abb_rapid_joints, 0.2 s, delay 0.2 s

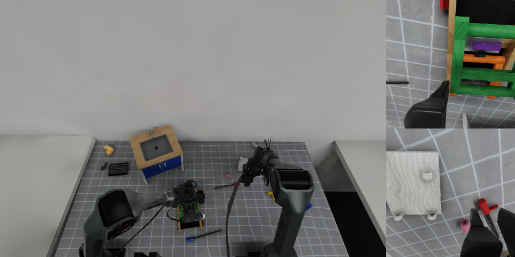R joints -1 116 -66 16 45 95, 352 -266 56, 2 18 -98, -95 31 3, 29. L joints -59 116 -67 18 42 97, 236 -1 74, 26 3 -97, -14 99 0, 84. Camera -78 -27 965, 63 1 -78, 1 -100 0
T_ROB_R: MoveAbsJ [-0.5,115.9,-65.9,16.0,45.2,95.4], vmax, fine, tool0;
T_ROB_R: g_MoveTo 28.8;
T_ROB_L: MoveAbsJ [-58.7,115.5,-67.2,17.9,42.3,97.2], vmax, fine, tool0;
T_ROB_L: g_MoveTo 84.0;

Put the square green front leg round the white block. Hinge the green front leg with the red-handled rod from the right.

T_ROB_R: MoveAbsJ [0.1,115.4,-64.9,14.5,43.7,50.8], vmax, fine, tool0;
T_ROB_R: g_MoveTo 30.0;
T_ROB_L: g_MoveTo 42.7;
